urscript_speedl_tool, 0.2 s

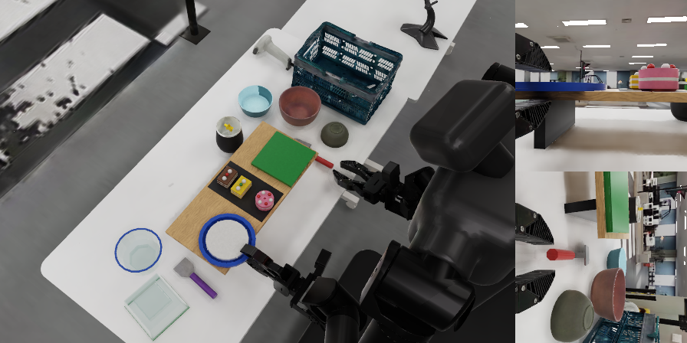R 257 1300 772, -73 26 63, 66 0 75, 31. L -32 1236 473, -81 -1 59, 0 100 0, 34. Camera 1332, 0 86 51, 100 0 0

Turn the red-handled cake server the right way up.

speedl(in_tool([0.000, 0.000, 0.000, 0.00, 0.00, 0.00]), a=5) # right
rq_move(175) # right
speedl(in_tool([0.002, 0.000, -0.006, 0.00, 0.00, 0.00]), a=5) # left
rq_move(167) # left
